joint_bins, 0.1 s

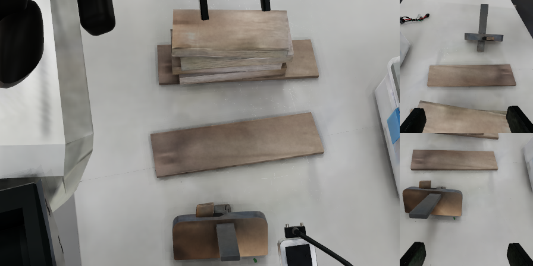R joints -18 -49 -12 -114 95 -89 25, 303 -231 191, 11 62 -78, 99 -9 7, 86. L joints -25 50 5 -98 -78 -88 -13, 315 203 208, -1 -80 -60, -100 2 -1, 86. Camera 161 -311 988, 7 37 -93, 98 -19 0

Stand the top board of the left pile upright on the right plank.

128 128 128 128 128 128 128 255 120 134 119 127 123 123 147 255
